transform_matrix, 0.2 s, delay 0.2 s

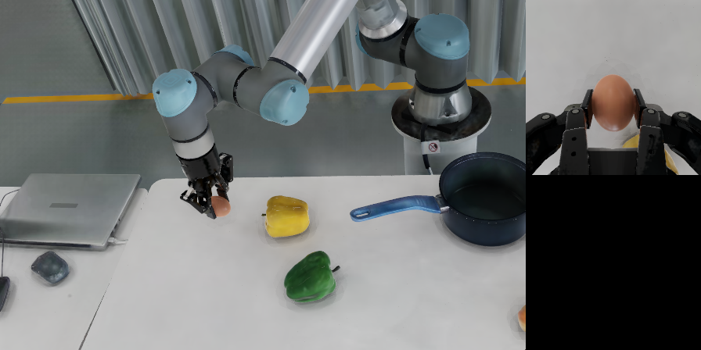R 615 -155 57, -1 -1 -100, -100 -10 1, 41. Camera 1058 591 904, -45 -58 -68, -65 73 -19
matrix: 0.099 -0.995 -0.006 0.615 -0.995 -0.099 -0.006 -0.155 0.005 0.006 -1.000 0.057; gripper: 0.041

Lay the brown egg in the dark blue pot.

matrix: 0.100 -0.995 -0.001 0.614 -0.995 -0.100 -0.007 -0.153 0.007 0.002 -1.000 0.083; gripper: 0.001
